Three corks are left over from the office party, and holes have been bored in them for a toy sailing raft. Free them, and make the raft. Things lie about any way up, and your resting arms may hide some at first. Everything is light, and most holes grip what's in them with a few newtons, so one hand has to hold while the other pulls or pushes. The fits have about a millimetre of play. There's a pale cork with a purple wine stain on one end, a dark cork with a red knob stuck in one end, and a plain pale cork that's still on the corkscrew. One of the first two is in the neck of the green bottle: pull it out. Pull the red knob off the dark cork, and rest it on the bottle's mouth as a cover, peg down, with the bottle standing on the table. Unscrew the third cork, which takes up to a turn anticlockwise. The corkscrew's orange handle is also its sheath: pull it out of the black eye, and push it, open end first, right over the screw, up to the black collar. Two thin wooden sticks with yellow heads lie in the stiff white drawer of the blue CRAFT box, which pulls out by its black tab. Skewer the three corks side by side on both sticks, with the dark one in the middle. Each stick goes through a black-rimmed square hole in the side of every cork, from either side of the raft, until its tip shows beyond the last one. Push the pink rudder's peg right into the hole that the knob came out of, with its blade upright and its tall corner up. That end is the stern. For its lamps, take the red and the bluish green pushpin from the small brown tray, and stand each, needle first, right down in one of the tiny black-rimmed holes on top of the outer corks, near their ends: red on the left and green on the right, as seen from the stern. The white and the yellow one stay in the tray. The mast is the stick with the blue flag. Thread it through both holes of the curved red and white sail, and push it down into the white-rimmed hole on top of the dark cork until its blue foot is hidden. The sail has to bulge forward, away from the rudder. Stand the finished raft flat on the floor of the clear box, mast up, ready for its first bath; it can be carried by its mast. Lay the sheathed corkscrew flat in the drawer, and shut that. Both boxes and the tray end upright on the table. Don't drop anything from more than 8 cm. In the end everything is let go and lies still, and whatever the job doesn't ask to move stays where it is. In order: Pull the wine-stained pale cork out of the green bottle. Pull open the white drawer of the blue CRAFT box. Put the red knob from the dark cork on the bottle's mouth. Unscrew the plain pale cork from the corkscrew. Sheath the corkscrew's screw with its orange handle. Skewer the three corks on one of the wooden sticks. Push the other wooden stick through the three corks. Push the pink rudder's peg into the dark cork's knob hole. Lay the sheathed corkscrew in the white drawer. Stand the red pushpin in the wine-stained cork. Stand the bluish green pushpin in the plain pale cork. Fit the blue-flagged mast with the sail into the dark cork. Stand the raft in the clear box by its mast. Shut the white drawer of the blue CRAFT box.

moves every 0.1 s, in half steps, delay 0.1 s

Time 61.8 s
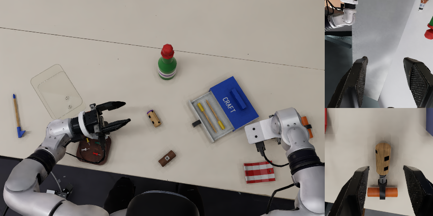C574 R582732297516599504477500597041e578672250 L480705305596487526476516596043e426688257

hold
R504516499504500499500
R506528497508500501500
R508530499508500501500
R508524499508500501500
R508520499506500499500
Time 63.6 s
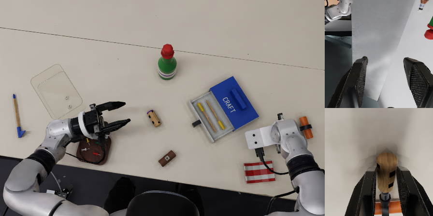C574 R584741296515598513477491597022e579675248 L480705305596487526476516596043e426688256

R502502498
hold
hold
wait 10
R505472491 L492490503509500503500
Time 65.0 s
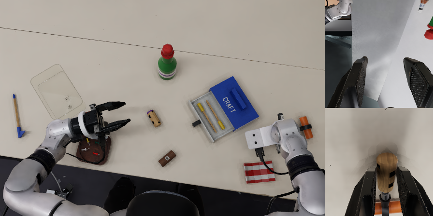C574 R584741296515598513477491597022e579674248 L480705305596487526476516596043e426688256

R508444485 L484478504515500504500
R504442489 L482476505515500504500
R490440489 L491482505510500502500
R491430481 L497490505506500499500
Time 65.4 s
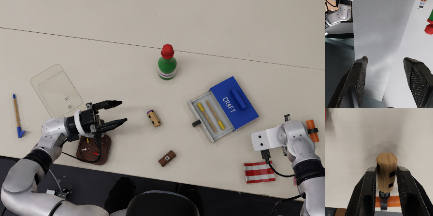C574 R586734294516598512479492597022e580671245 L478703305596488526476511596043e425686256

R492418475 L499492504
R490444485 L501492504
R471448492501494504490 L500494502
R460438492 L500494502
